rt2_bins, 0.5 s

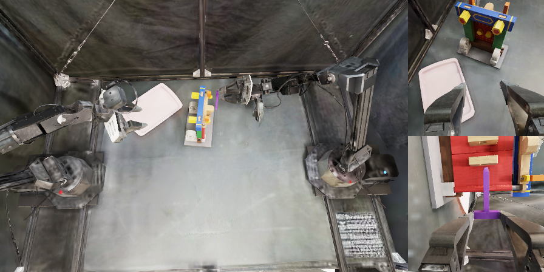R 287 -64 93, -15 99 -5, 3 5 100, 36. L 149 200 202, 26 -72 -64, -94 -33 0, 50. Camera -171 24 869, 35 -2 -94, -4 -100 1

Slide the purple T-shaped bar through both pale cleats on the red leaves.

0 129 139 124 129 127 129 255 128 128 128 128 128 128 48
